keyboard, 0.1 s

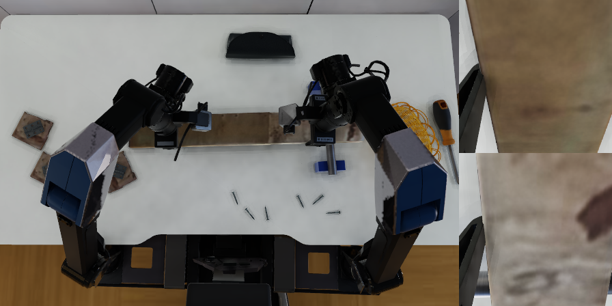R 185 786 176, -20 98 0, -1 0 100, 77. L -138 818 174, 8 100 0, 1 0 -100, 78. Camera 840, 0 99 14, 100 0 0

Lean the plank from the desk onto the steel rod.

R> s1 z20 L> d1 s1 z18
